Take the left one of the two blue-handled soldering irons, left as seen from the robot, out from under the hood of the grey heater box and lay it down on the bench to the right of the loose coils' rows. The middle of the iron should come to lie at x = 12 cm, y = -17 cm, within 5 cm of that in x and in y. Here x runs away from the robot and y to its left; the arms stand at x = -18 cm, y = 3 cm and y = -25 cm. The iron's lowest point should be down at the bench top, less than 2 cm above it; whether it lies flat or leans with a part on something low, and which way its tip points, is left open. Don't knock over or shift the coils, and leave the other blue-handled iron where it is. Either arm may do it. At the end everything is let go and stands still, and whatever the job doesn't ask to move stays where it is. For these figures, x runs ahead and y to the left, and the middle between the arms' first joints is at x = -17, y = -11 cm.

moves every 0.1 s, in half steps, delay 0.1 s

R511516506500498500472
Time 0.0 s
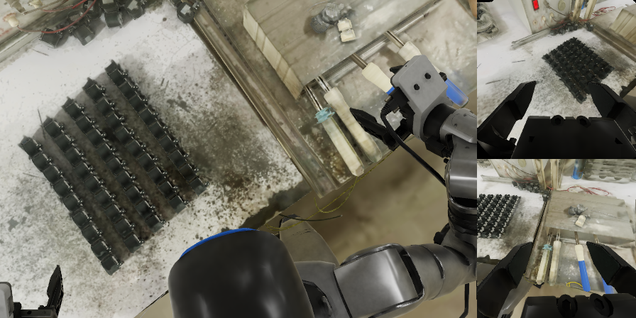C580 R551693306443561556572503569082e581687248 L430697244501560580600499499082e454695187

R523530511499498499472
R538546518500496497483
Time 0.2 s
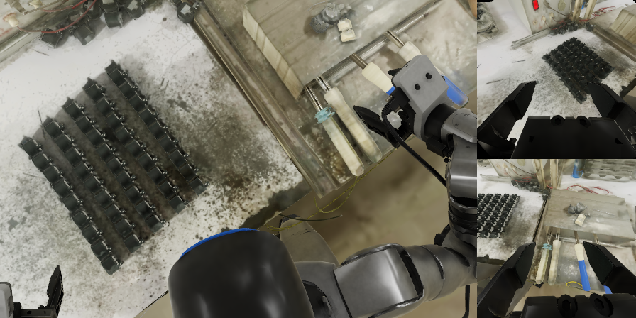C580 R552695306444561556572503569064e581687248 L430697244501560580600499499082e454695187

R544554523501494496500
R538548521503494497500
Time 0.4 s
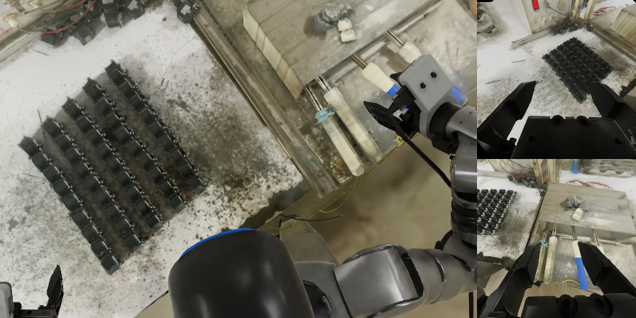C580 R556700308444562555572504570055e582687245 L430697244501560580600499499082e454695187

R540550522503492497500
R541552521501492496500
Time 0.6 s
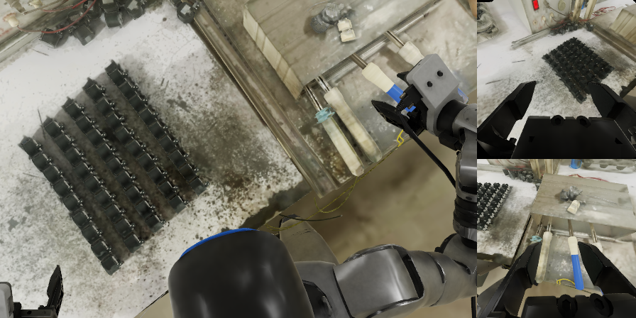C580 R560704310444562554571503571055e582688244 L430697244501560580600499499082e454695187

R544554521501492496500
R530536515501494496500
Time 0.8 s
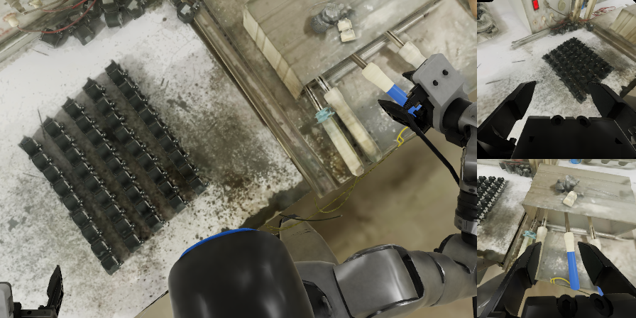C580 R563709311443563553570503572055e581688245 L430697244501560580600499499082e454695187

R524528512503494497500
R520522511503496497500
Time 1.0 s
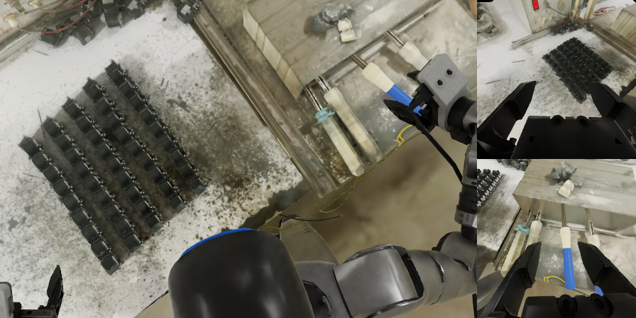C580 R566713312443564552569503573055e581688245 L430697244501560580600499499082e454695187

R521520512
R517516511503496497500
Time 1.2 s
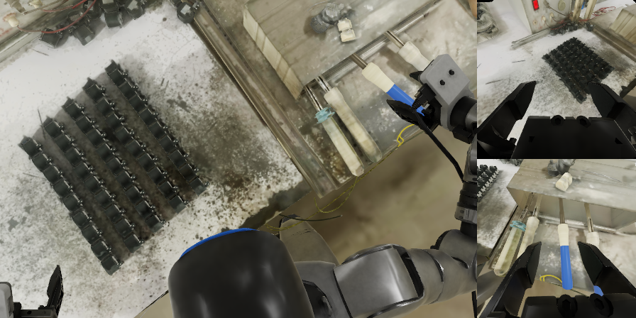C580 R568716313443564552568502573055e581689246 L430697244501560580600499499082e454695187

R516512510
R511508508503494497500
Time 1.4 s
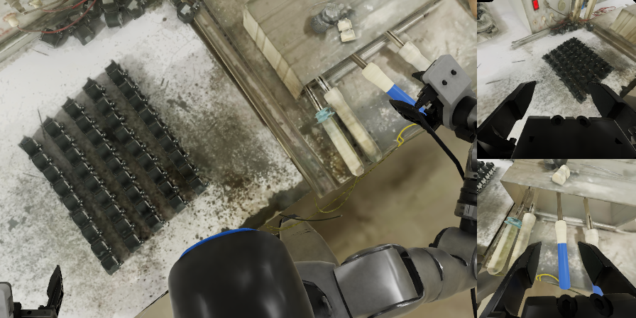C580 R570718314443564551568502573055e580689247 L430697244501560580600499499082e454695187

R510506507
R509504508
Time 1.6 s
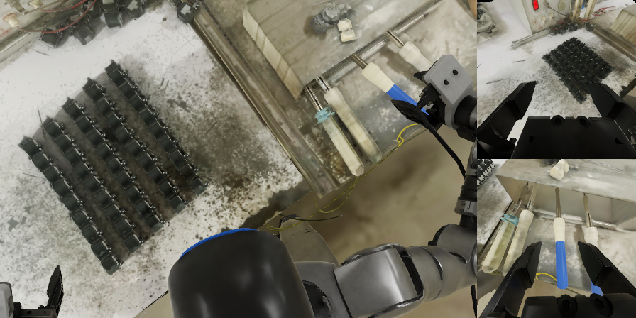C580 R571719314443564551567502574055e580689248 L430697244501560580600499499082e454695187

R509504508
R509504508
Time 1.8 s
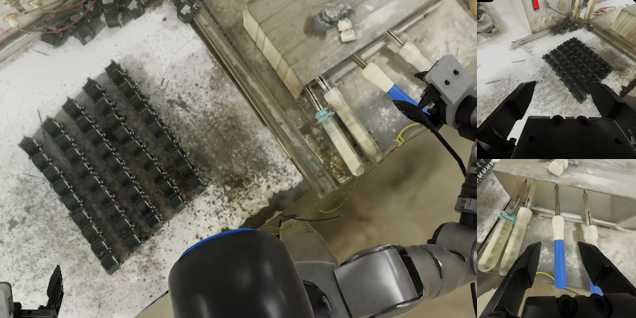C580 R572720314443564551567502574055e580689249 L430697244501560580600499499082e454695187

R506500506e506488506
R501494504e507488504
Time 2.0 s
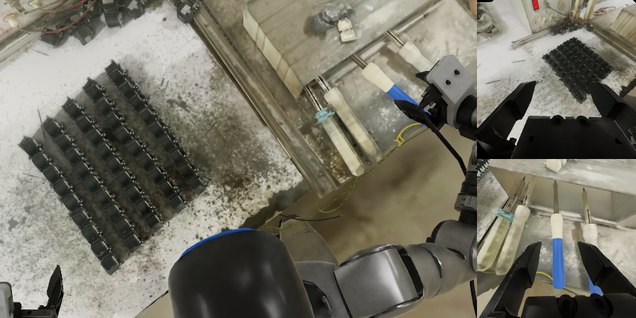C580 R572722315443565550567502574055e580688249 L430697244501560580600499499082e454695187

R497488506
R494488506
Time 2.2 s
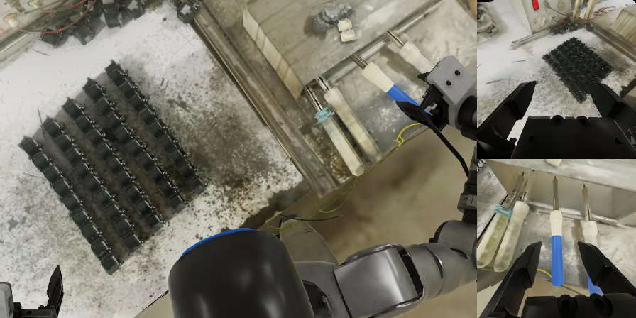C580 R573722314443566550567501575055e581688249 L430697244501560580600499499082e454695187

R494488506
R496488507
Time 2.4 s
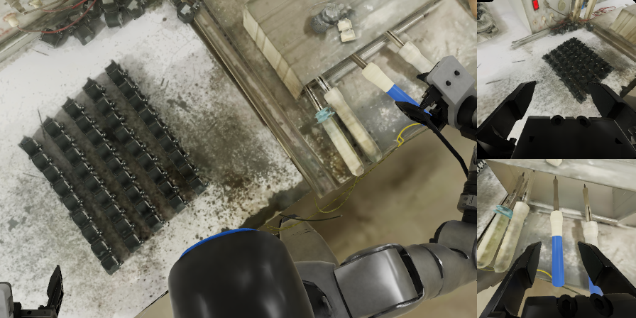C580 R573722314443566550567501575055e581688249 L430697244501560580600499499082e454695187

R497490506
R497494503
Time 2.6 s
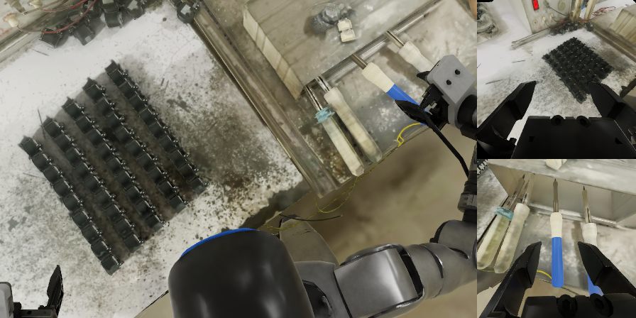C580 R573721315443565550566501575055e581687250 L430697244501560580600499499082e454695187

R499496501
hold
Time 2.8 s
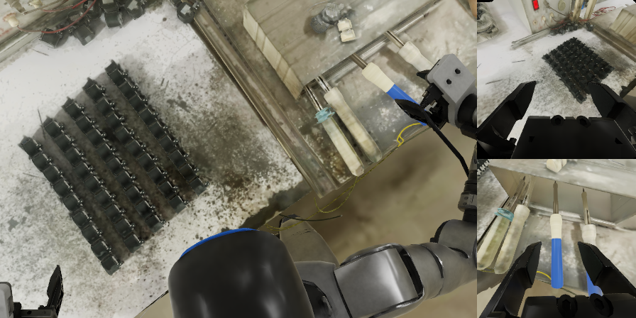C580 R572721315442565550566501575055e581687250 L430697244501560580600499499082e454695187

hold
hold
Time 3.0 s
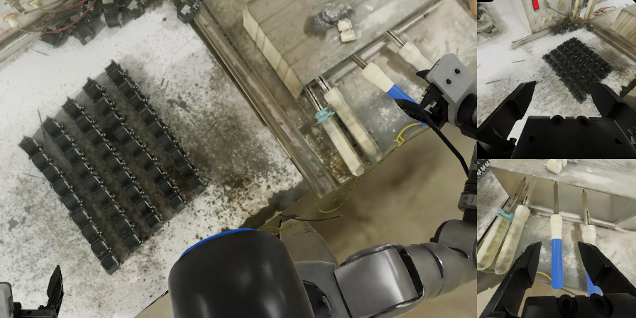C580 R572721315442564550566501575055e581687250 L430697244501560580600499499082e454695187

R493518504
R486532509
R487536507
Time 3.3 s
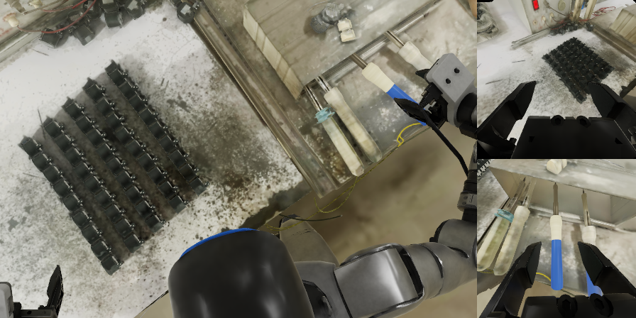C580 R571721316442563551566500575055e580688250 L430697244501560580600499499082e454695187

R490540502494498497500
R492536503
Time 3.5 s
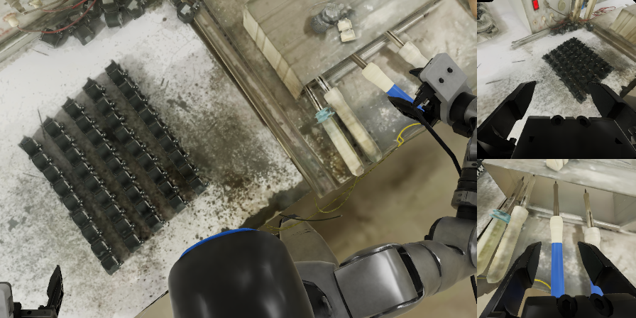C580 R570724317442563551566500575055e579689251 L430697244501560580600499499082e454695187

R490534502
R493532499
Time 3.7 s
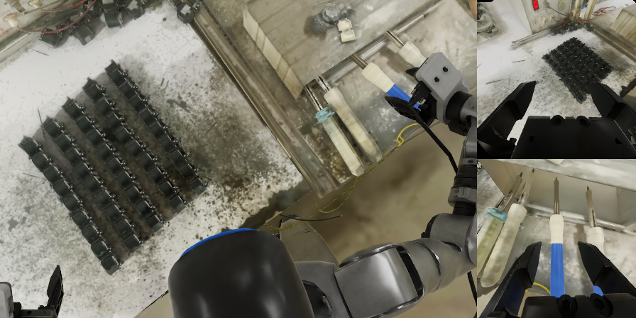C580 R569726317441564550565501576055e578689252 L430697244501560580600499499082e454695187

R493526499
R493524502
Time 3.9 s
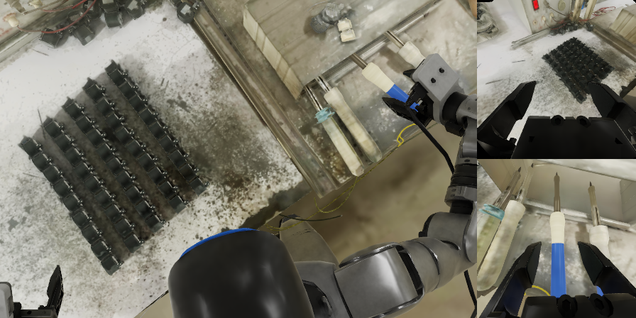C580 R569728318442564550566501576055e578690253 L430697244501560580600499499082e454695187

R492524500
R493522499
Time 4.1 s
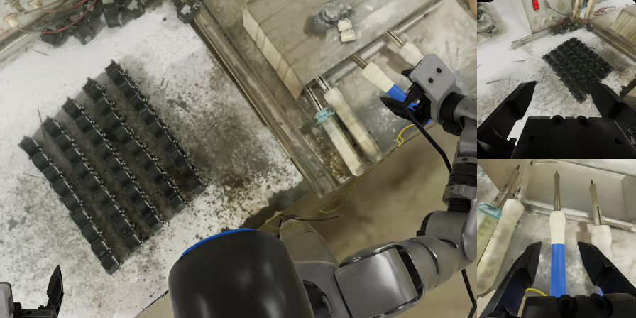C580 R568729318442564550566501575055e577691253 L430697244501560580600499499082e454695187

R494516497499500499460
R497512497499498499460
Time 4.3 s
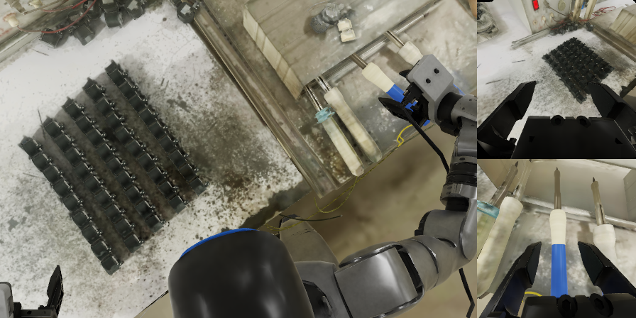C580 R568730318442564550566501575048e577691254 L430697244501560580600499499082e454695187

R497510497499498499460
R497510497499498499478
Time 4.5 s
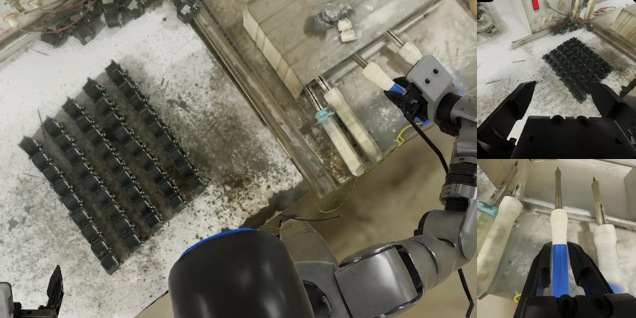C580 R568730318442564550566501575022e577691254 L430697244501560580600499499082e454695187

R499508496499500499480
R499508496497500500480
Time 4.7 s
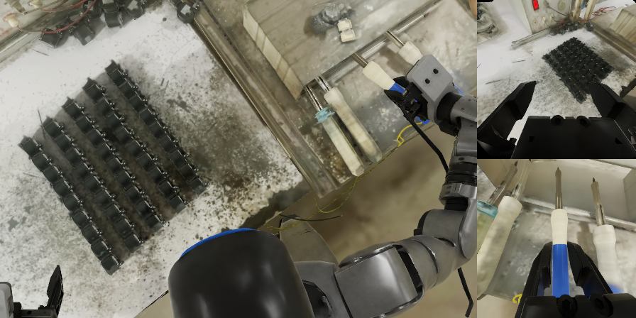C580 R568730318442564550565500576021e576691254 L430697244501560580600499499082e454695187

R499508496497500500480
R499506496
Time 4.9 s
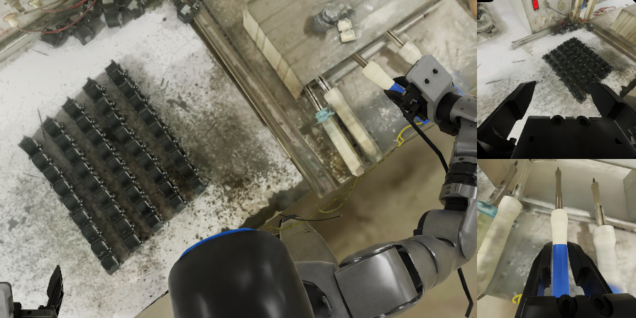C580 R568730319442564551565500576021e576691254 L430697244501560580600499499082e454695187

R499504496
R499504496
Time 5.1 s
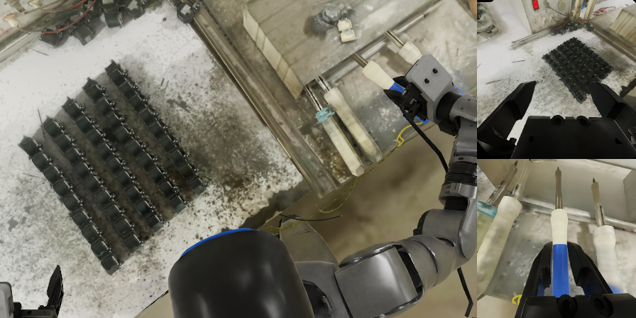C580 R568730319442564551565500576021e576691254 L430697244501560580600499499082e454695187

R499502496
R500504497
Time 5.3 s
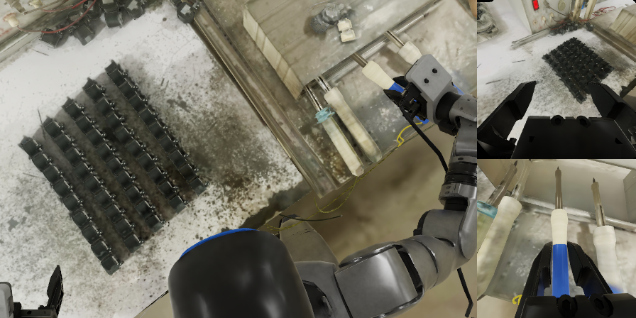C580 R568730319442564551565500576021e576691254 L430697244501560580600499499082e454695187

R500504497
R500504497
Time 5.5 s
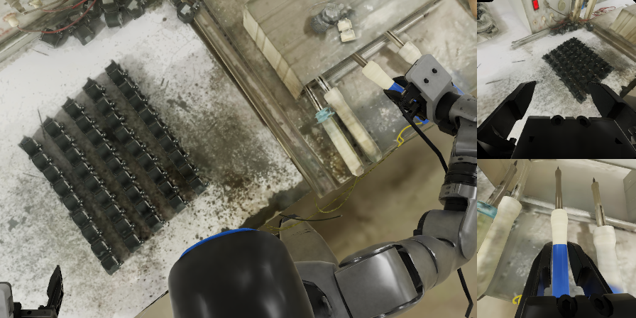C580 R568730319442564551566500575021e576691254 L430697244501560580600499499082e454695187

R500504497
R500502497
R500502497
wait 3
R513494487
R525484477
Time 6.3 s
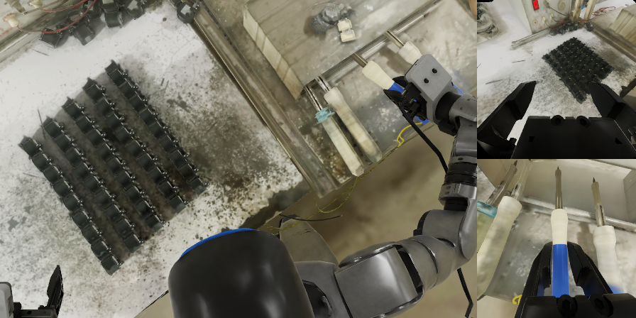C580 R568730318442564550565500576021e577691253 L430697244501560580600499499082e454695187

R545480463
R560478458
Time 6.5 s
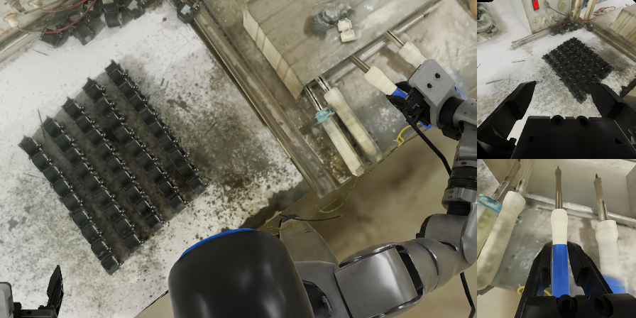C580 R570731315442565548565501576021e578691251 L430697244501560580600499499082e454695187

R548476477506500500490
R549472481510500498490
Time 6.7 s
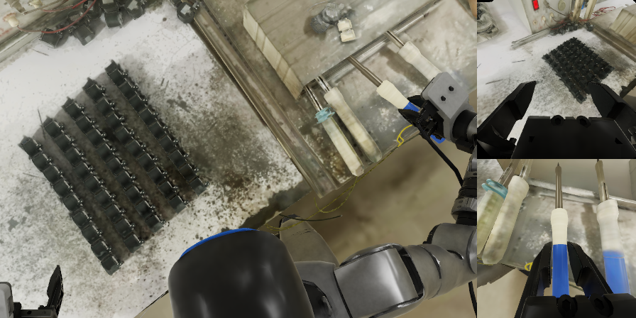C580 R575732309442567547566504575021e579690249 L430697244501560580600499499082e454695187

R555468478511500500490
R548468482514500500490
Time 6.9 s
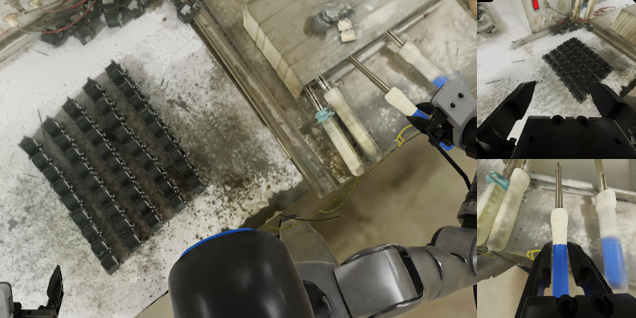C580 R579731306442568546566505575021e580689247 L430697244501560580600499499082e454695187

R541446484517500505490
R536426477521498510490
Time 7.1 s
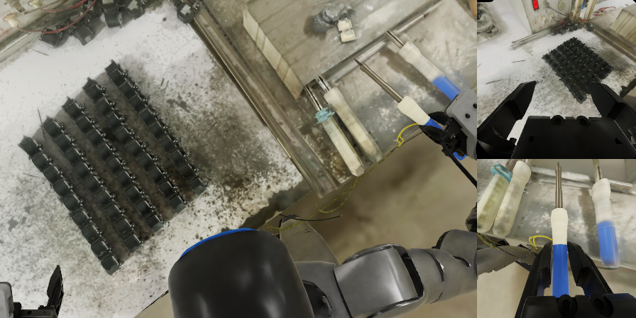C580 R583730303442567547566505575021e581688246 L430697244501560580600499499082e454695187

R520396486526500514490
R497378497530500518490e526456450
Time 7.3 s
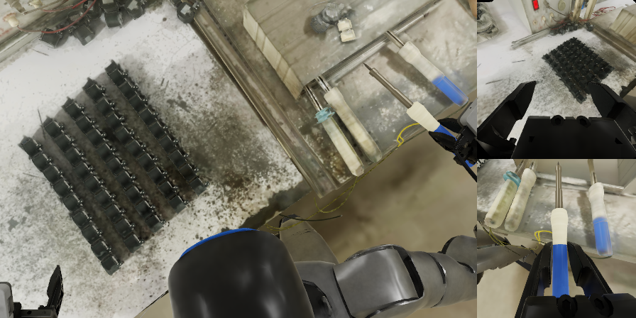C580 R586726299440564548566505575021e583686243 L430697244501560580600499499082e454695187

R486400514526498514490e521464467
R486436520520498508490
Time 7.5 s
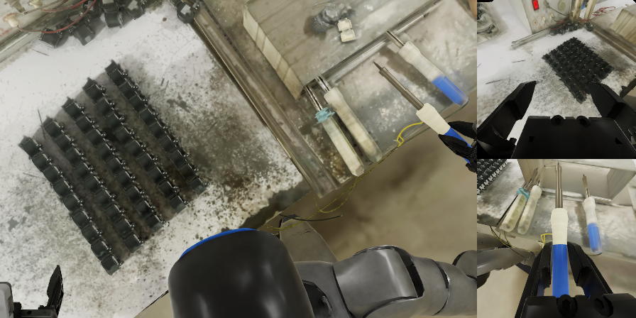C580 R586718296438559551566505575021e585683239 L430697244501560580600499499082e454695187

R490468524516498504490
R497476517511498500490
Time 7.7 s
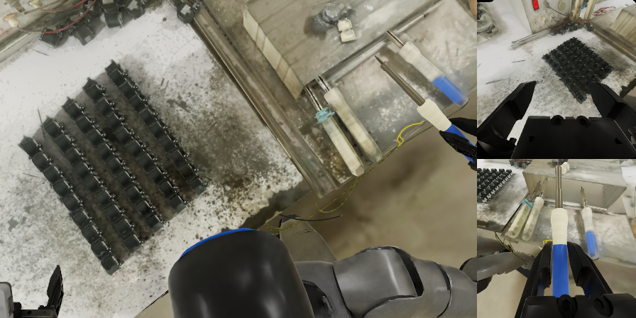C580 R585715297436556553566504575021e585682237 L430697244501560580600499499082e454695187

R500478514511500500490
R502478513510500498490
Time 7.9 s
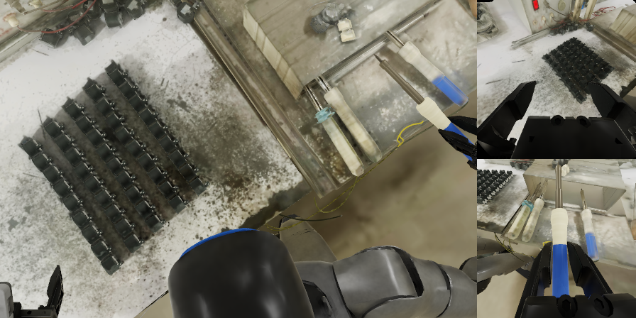C580 R584715298436555553566504575021e585682237 L430697244501560580600499499082e454695187

R503482511508500500490
R502488507
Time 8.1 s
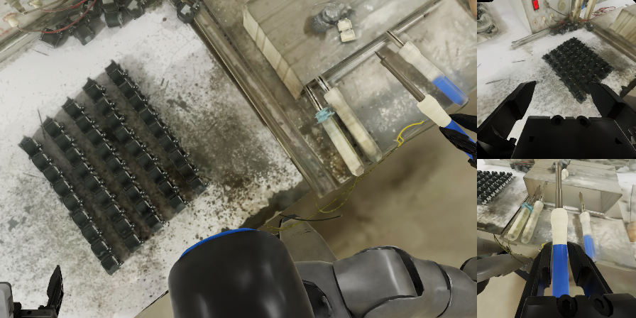C580 R584713299436554554566502576021e585681237 L430697244501560580600499499082e454695187

R501492504
R501496501
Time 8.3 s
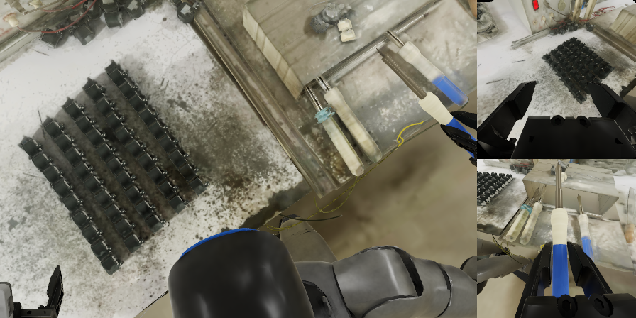C580 R585712299436553555566501575021e586681238 L430697244501560580600499499082e454695187

hold
hold
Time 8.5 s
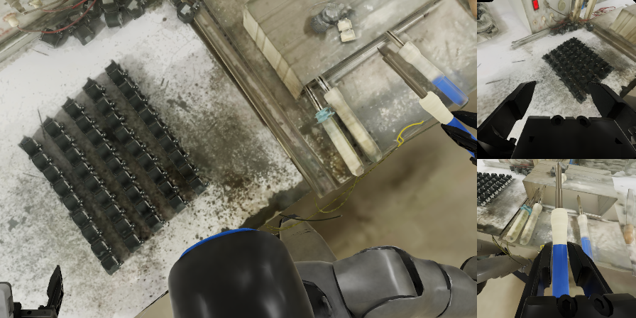C580 R585712299436553556566501575021e586681238 L430697244501560580600499499082e454695187

hold
R477496500
R453492502
R427488504503500503490
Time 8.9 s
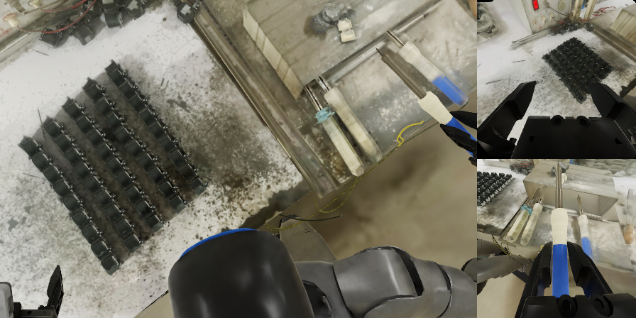C580 R583712299436553555566500575021e586681236 L430697244501560580600499499082e454695187

R417484505
R414484505503502506490
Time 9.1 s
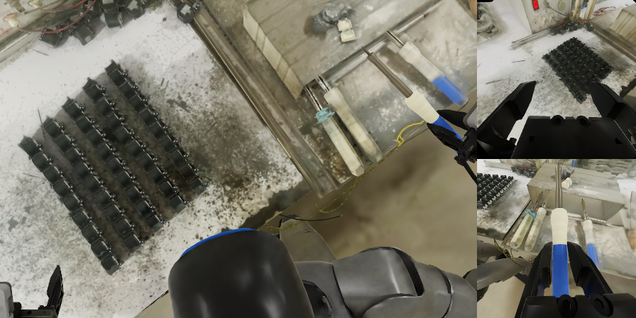C580 R577711300436553556566500575021e585681233 L430697244501560580600499499082e454695187

R412484504
R412486501501504504490
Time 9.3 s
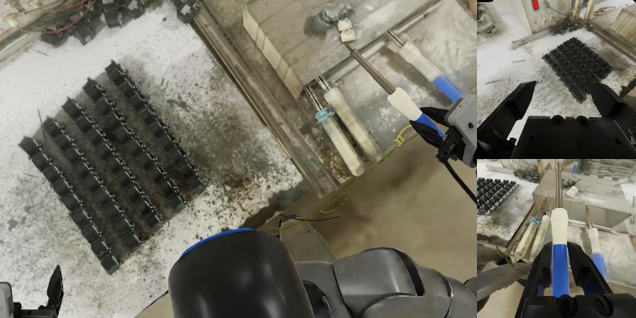C580 R570709300436552557566500575021e585682231 L430697244501560580600499499082e454695187

R411486500
R435492498
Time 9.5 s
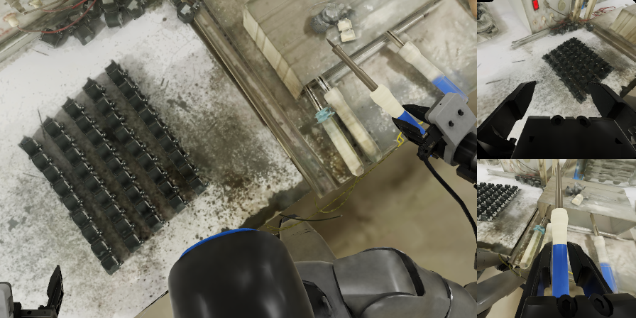C580 R563707301436551558567499574021e584682229 L430697244501560580600499499082e454695187

R435494498500502503490
R429494501
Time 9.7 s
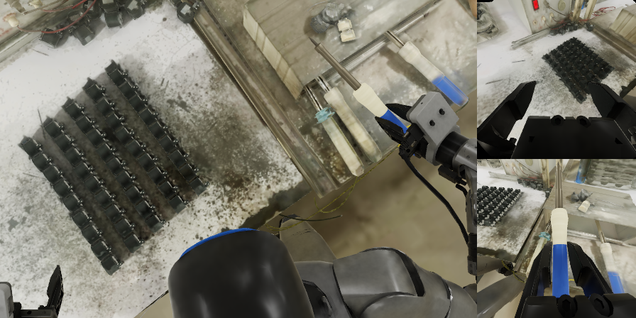C580 R557706301436551558567499574021e584682229 L430697244501560580600499499082e454695187

R414492500500502506490
R435494498
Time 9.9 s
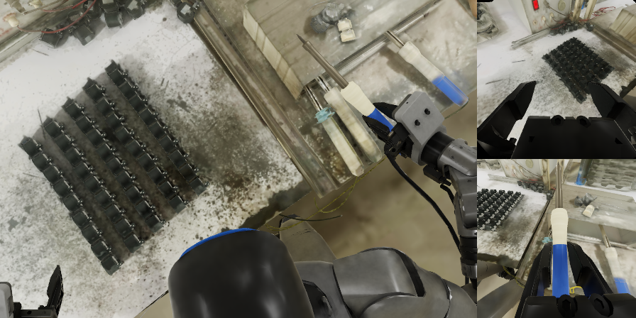C580 R551705302437550559568499573021e584683230 L430697244501560580600499499082e454695187

R436506494497502503490
R431514494496506499490
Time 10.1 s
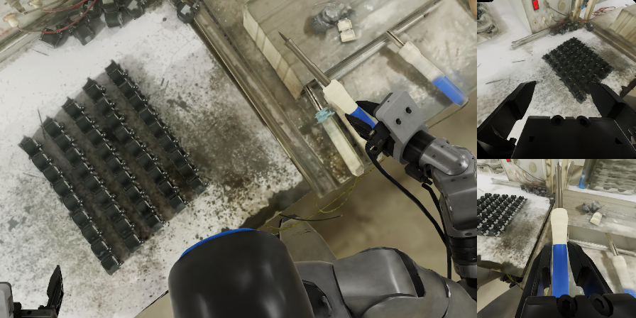C580 R545705302436549560568499573021e583685231 L430697244501560580600499499082e454695187

R414516494496504499490
R435514492494502500490
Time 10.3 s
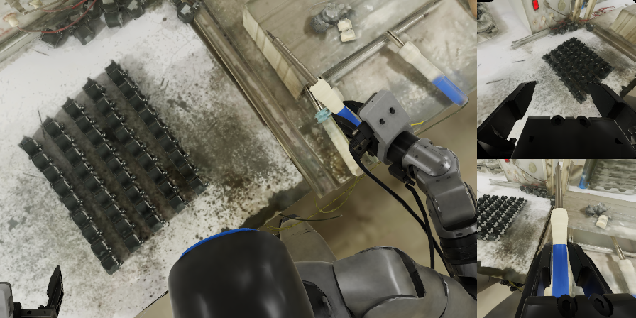C580 R539705302438549561570499572021e582687233 L430697244501560580600499499082e454695187

R439528488491504497490
R436538488490506496490
